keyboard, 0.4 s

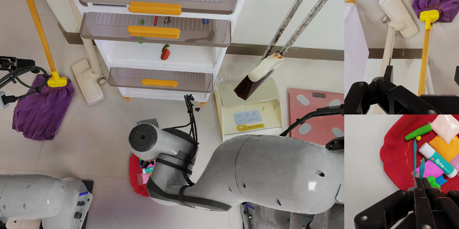R -61 864 147, 2 100 6, -60 5 -80, 5. L -438 565 353, 2 86 50, -100 -1 7, 89. Camera 969, 0 94 33, 100 0 0

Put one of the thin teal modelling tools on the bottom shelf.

R> d18 r8 w47 i15 e3 l2 x5
